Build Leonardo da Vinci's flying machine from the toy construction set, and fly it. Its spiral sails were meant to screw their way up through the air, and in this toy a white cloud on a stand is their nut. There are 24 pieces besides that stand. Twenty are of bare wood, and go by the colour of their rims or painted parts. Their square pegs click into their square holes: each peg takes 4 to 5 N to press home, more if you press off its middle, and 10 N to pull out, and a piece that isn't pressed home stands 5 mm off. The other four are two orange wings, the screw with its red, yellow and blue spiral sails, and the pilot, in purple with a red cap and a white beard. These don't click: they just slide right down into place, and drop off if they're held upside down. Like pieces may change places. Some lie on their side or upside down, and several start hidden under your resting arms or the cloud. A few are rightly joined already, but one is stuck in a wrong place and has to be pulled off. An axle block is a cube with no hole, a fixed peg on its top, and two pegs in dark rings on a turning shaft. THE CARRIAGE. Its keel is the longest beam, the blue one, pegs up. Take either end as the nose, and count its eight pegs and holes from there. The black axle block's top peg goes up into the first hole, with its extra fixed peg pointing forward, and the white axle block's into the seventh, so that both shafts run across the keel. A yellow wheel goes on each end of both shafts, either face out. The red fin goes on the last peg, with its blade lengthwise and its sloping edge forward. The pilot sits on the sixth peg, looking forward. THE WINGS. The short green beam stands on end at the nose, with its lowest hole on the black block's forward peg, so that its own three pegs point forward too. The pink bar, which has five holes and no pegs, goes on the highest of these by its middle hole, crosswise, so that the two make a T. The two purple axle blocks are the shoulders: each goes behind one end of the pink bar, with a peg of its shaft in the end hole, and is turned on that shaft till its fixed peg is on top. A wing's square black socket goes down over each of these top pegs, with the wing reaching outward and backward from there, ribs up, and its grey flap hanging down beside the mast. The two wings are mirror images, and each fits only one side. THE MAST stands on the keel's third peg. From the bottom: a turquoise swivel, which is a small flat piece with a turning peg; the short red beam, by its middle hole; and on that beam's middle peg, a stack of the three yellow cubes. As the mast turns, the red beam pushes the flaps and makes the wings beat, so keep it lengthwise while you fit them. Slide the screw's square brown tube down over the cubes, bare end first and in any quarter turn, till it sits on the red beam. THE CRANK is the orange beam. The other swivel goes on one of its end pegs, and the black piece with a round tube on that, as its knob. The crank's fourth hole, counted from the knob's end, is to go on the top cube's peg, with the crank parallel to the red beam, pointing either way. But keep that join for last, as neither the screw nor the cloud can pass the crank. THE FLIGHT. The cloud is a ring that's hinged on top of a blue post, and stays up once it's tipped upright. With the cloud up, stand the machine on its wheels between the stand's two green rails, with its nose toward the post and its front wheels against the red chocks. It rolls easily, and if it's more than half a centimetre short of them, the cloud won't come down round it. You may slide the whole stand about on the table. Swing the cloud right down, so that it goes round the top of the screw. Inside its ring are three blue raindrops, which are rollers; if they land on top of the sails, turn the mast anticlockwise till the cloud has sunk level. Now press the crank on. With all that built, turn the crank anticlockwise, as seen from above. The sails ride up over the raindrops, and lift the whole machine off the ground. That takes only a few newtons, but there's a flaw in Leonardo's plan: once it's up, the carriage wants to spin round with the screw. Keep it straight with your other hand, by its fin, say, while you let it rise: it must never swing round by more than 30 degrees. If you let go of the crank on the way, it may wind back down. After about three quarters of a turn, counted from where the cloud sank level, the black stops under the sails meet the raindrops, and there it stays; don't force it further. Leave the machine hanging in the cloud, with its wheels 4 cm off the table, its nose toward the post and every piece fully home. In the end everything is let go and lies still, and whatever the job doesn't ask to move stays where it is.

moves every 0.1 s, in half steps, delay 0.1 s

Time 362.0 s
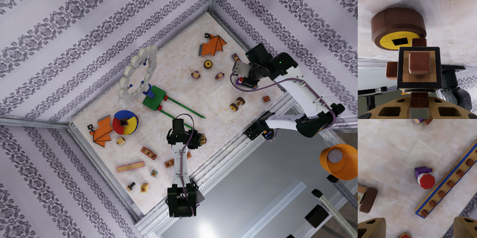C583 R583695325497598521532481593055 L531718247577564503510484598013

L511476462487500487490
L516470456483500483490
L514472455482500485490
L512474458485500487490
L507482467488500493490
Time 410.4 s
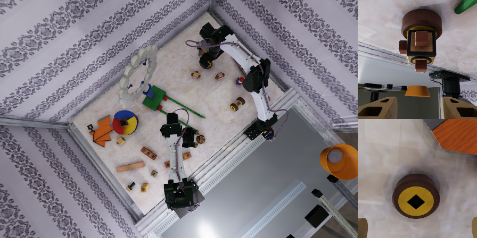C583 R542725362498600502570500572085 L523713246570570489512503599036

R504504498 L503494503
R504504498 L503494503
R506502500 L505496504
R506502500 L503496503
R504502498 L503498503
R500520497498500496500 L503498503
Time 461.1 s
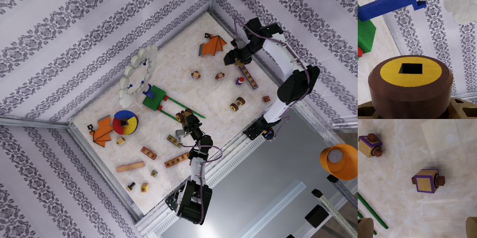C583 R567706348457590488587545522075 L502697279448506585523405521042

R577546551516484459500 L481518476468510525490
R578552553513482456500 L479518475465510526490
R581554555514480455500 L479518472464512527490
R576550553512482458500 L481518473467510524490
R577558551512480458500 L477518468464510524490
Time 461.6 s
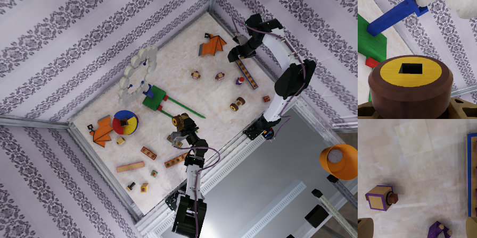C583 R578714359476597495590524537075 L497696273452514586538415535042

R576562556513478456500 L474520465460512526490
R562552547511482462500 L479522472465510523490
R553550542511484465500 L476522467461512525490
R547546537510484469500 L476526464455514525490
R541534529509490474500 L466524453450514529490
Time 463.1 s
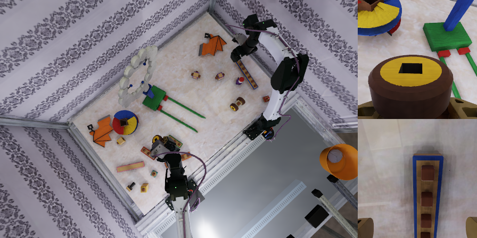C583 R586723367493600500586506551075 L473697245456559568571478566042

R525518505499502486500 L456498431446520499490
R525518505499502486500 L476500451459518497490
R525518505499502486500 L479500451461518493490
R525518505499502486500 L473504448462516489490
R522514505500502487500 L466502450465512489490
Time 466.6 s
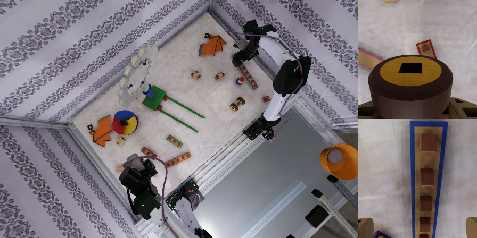C583 R589723359500600500585500553075 L453695218474591533578499562042

R474410400521490512500
R477420397517492511500
R479428391514490512500
R479430391511490512500
R484440395507490511500
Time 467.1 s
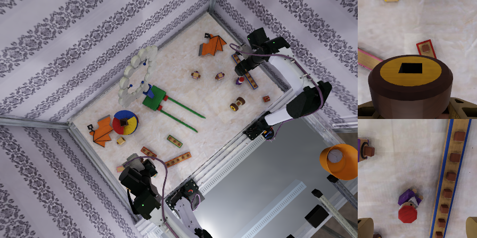C583 R585705342494599514579496561075 L453695218474591533578499562042

R489450402502492510500
R494468417496494507500
R495478425495496506500
R498492443493500505500
R500498456493502505500
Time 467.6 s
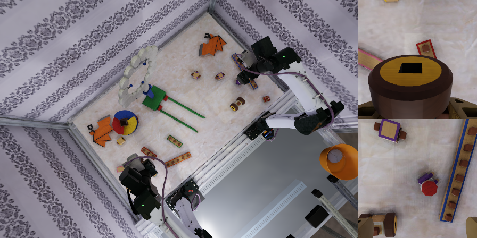C583 R582695330489597520574495567075 L453696218474591533578499562042

R501502467492504504500
R500504472492504504500
R502504473493504505500
R501504474493504505500
R501504474493504505500
R501504474493504505500
R501504474493504505500
R501504474493504505500
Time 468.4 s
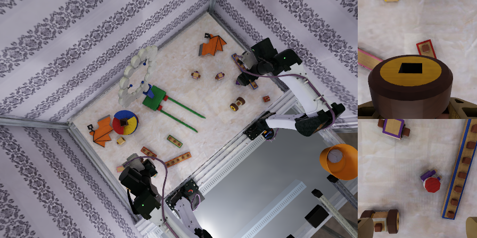C583 R582695328489597519574495567075 L453696218474591533578499562042

R500500479496502505500
R497498485
R496498492
R497500495
R498502496
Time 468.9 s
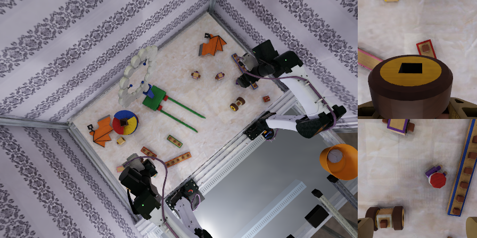C583 R582695326487598518575498566075 L453696218474591533578499562042

R498502496
R498502496
R498502496
R498500496
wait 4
R504508517498504499490
R509516533497508497490
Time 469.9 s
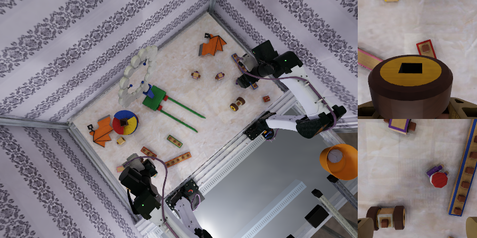C583 R582695325487598517575498566073 L453696218474591533578499562042

R512528560494512495494
R514538583491516492500
R510532587494514495500
R508526593500512497500
R507526597501510498500
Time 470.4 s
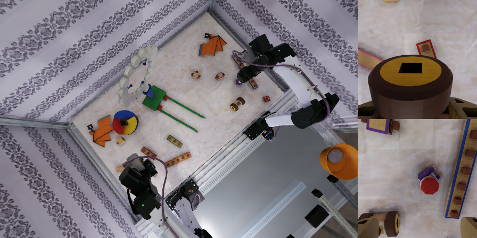C583 R584702333492599509580500560066 L453695218474591533578499562042

R508528603501510498500
R511538606498510496500
R512542604498508496500
R513542600498506496500
R516550597498506496500
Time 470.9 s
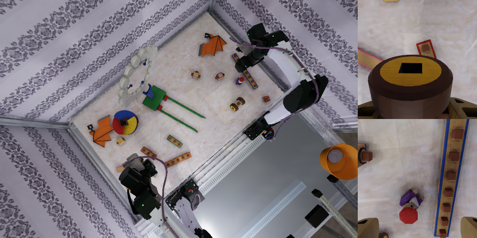C583 R585708347495600506584501553066 L453695218474591533578499562042

R515552591497504495500
R516554584497502495500
R514540564
R516538553
R515536547501498496500
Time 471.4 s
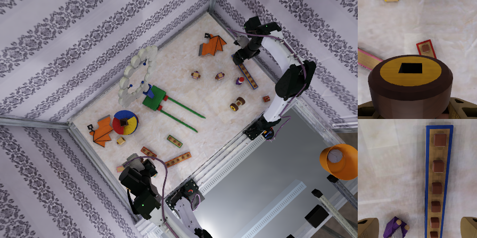C583 R586716359497600502587502550066 L453695218474591533578499562042

R516540550
R517542548500500494500
R517536543
R516532537
R517530533
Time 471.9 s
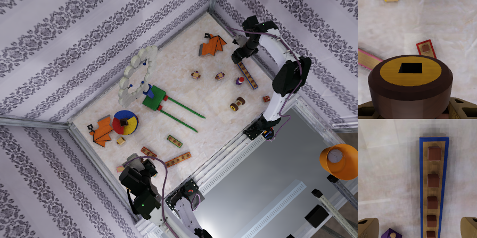C583 R586720363497600500587503550066 L453695218474591533578499562042

R517534533501498496500
R517538533
R517540533
R518532531
R517524530
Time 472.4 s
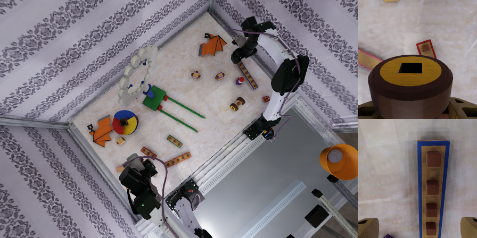C583 R586723364497600499587503549066 L453695218474591533578499562042

R518520528
R517520527
R518522525
R518522525
R518522525
R518522525
R518520525
R515518523
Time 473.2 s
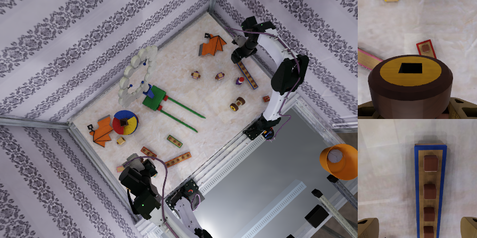C583 R587724365497600499587503549066 L453695218474591533578499562042

R510512519
R509510518
R509510518
R509510518
R509510518
R509510518
R509510518
R510510516
R510510516
R510510513
R508508512
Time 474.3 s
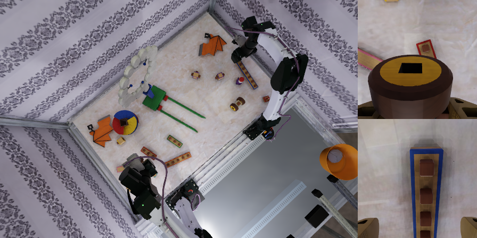C583 R587725366497600500587503550066 L453695218474591533578499562042

R508508512
R508508512
R508508512
R508508512
R508508509
R506504505
R500518506
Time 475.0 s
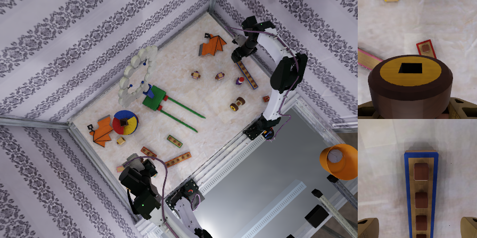C583 R588726367498600500587502550066 L453695218474591533578499562042

R498532506500498497500
R496538505
R498542499
R497538495
R498536490
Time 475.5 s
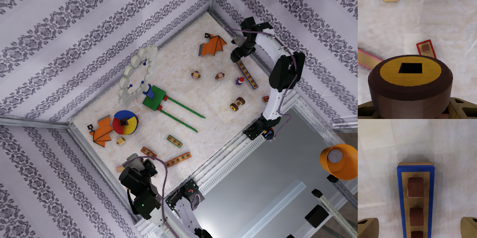C583 R588730370498600501586501550066 L453695218474591533578499562042

R497536487
R499530486
R499528486
R499528486
R499532483
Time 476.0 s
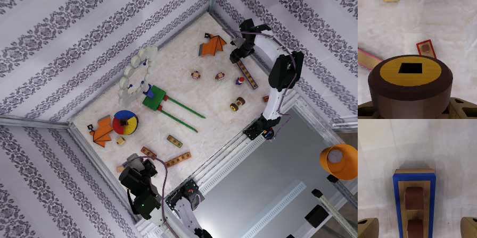C583 R588733370498600502586500550066 L453695218474591533578499562042

R499530483494500498500
R499524483494500498500
R499518483
R499516483
R500516482494500498500
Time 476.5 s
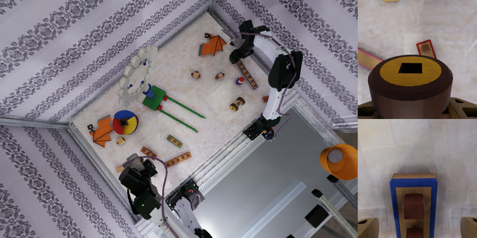C583 R588735370498600502586500550066 L453695218474591533578499562042

R500516482494500498500
R500516482494500498500
R498516480494500498500
R500516482494500498500
R500512484
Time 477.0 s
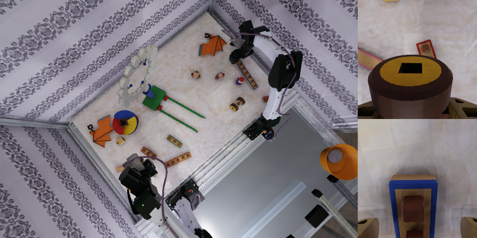C583 R588736370499600502586500550066 L453695218474591533578499562042

R499508489
R499508489
R499508489
R501506490
R500504494
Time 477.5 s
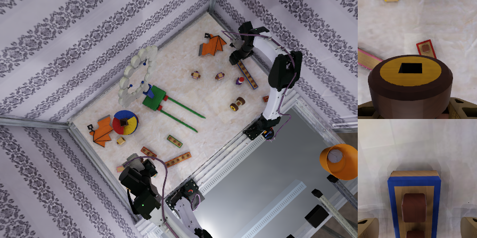C583 R588737368499600500586501550066 L453695218474591533578499562042

hold
hold
hold
R498500499500500500460
R498500499500500500460
R498500499500500500460
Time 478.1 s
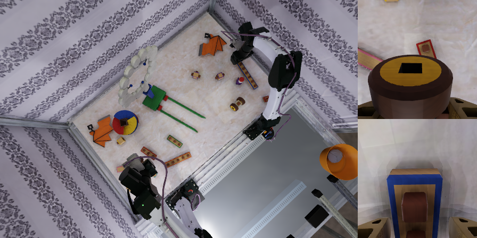C583 R588737368499600500586501550031 L453695218474591533578499562042

R498500499498500499469
R498500499500500500470
R498500499500500500470
R500480497 L521494512513500497490
R501460498 L541488526525502495490
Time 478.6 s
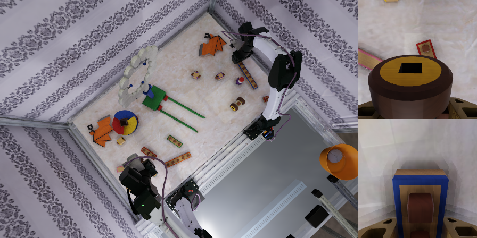C583 R588737368499600500586501550031 L453695218475591534578499562042

R504434483504498508490 L555484533536502491490
R507410470510498516490 L561484536542504491490
R508392460515496523490 L556484536540502489490
R505376457522494529490 L552486538539504488490
R500374463526492535490 L549486541539504488490
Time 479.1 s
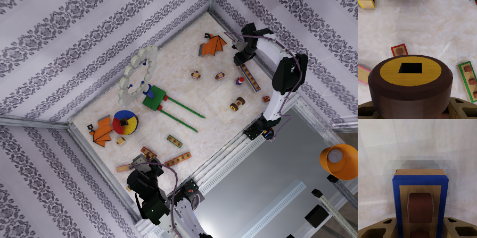C583 R590728362495600502586503551031 L463692223480584551579483559042

R495384459526490535490 L549486541540506487490
R491412474521490528490 L537486534532504490490
R486416470522488529490 L537484534532506490490
R484414463524486531490 L540482536533508489490
R487402450527484533490 L549482538536510486490
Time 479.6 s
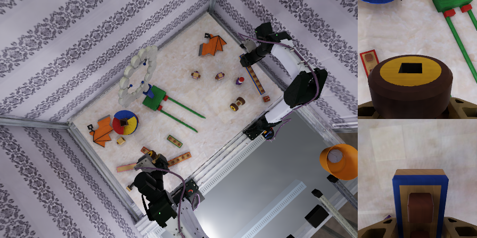C583 R591716355482598510584509554031 L470691227486576563579470554042

R486410470527488527490 L538484532529508490490
R482410469528486529490 L538482532530510489490
R478418458527482530490 L541480535532512487490
R479414444528480532490 L550480537534514484490
R476402441533478533490 L556474539537518484490
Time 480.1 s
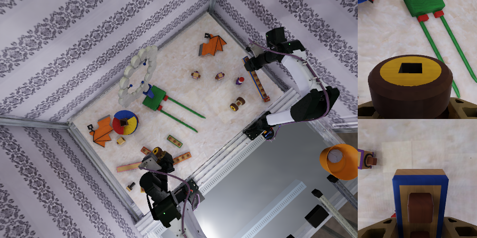C583 R590705345469593518579514560031 L477689231496567574578456544042

R471398439535476532490 L557472540538520482490
R471410439532476530490 L553470539537520481490
R467418430530474530490 L556470539537522481490
R464420428530472530490 L557468540535524480490
R464426428528472529490 L556468536534522481490
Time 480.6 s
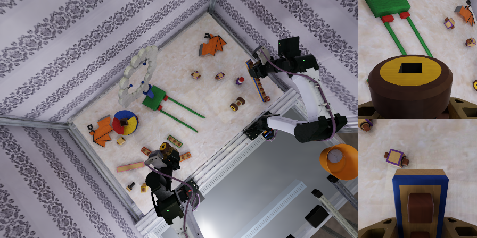C583 R587692335454584530570513570031 L487687237512554583575441528042

R461426423529468527490 L559464536534526481490
R459428418529464527490 L561464536535528480490
R462436427526468525490 L554468532531526482490
R456438421526464525490 L558468533530528480490
R450438416528460526490 L563468537529532478490
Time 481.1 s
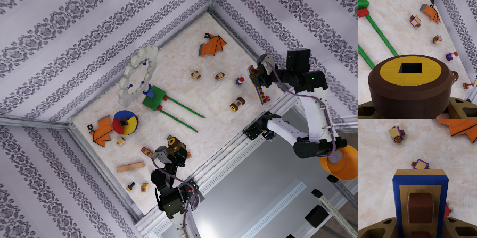C583 R583682322440572535558508581031 L498683244531538587569428507042

R457448427523464525490 L554472529525528482490
R456446424526460525490 L558470528527532481490
R452446420528456526490 L564466530528536479490
R447446411529448527490 L577464533528544476490
R444444408531446529490 L581464534526548475490
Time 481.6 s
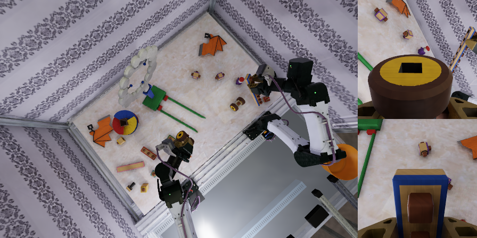C583 R577677311428563530542503591031 L507681250549526583559420490042

R447446414531444529490 L582458530528548476490
R446450418532444530490 L582454527528550476490
R448450425533444533490 L574450520527546481490
R447450427534444534490 L565446518527544483490
R446450431534442534490 L545442509526530491490
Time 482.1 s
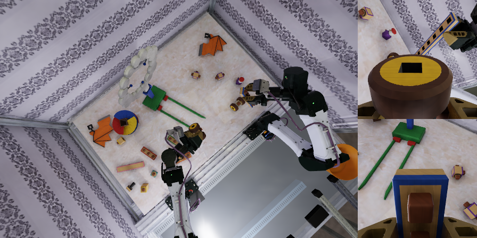C583 R568674297416553513513497599031 L522681257573512567539412474042

R447450432533442535490 L526448501524520496490
R449452436532444537490 L514458493521510500490
R451454438533444538490 L509470495516508500490
R449458439532442540490 L507474495514506502490
R449458439531442541490 L507478495513504500490
